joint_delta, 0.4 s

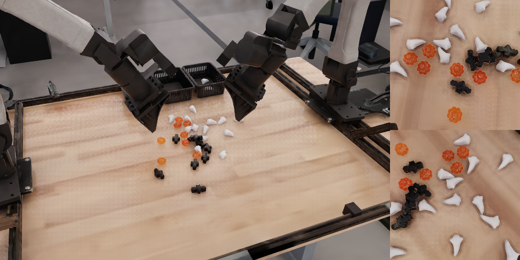R joints 17 91 53 -30 25 47, -16 -137 82, 36 43 -83, 75 -66 -1, 42. L joints 0 94 53 -17 0 0, 34 105 72, 5 -53 -84, -99 -10 0, 38. Camera -727 264 595, 77 -29 -57, -35 -94 0

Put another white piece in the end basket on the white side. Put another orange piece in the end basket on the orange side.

R449595501601477454501 L502595529569500501501
